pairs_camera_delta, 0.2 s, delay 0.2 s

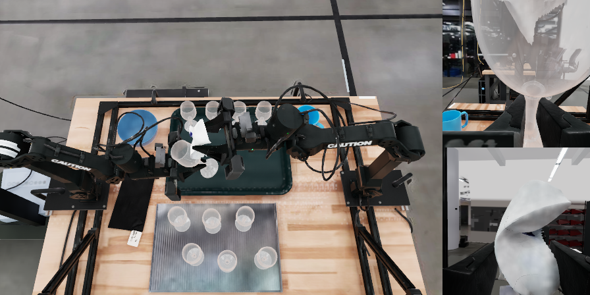R -53 -19 652, -96 2 -26, -12 -91 40, 40. L -50 42 793, 99 -9 -13, 2 90 -43, 8. Camera 1047, -1 -42 -91

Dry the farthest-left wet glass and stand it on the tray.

R: position x=+0 y=+0 z=+0 grip=-5 | L: position x=-1 y=-1 z=+0 rotation rx=-9.8 ry=-7.0 rz=-15.3 grip=-8
